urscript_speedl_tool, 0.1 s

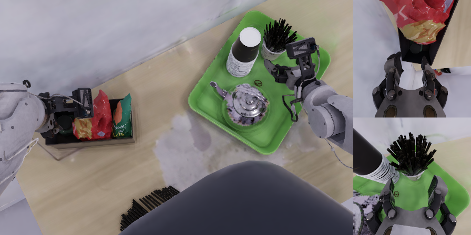R 286 1021 431, -35 45 82, 93 10 34, 94. L -298 966 246, 7 97 22, 13 21 -97, 48. Camera 1096, 0 97 25, 100 0 0

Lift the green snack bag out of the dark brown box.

speedl(in_tool([0.081, -0.002, -0.133, 0.15, 0.14, -0.21]), a=5) # right
rq_move(55) # right
speedl(in_tool([0.017, -0.010, -0.019, 0.05, 0.03, -0.51]), a=5) # left
rq_move(154) # left
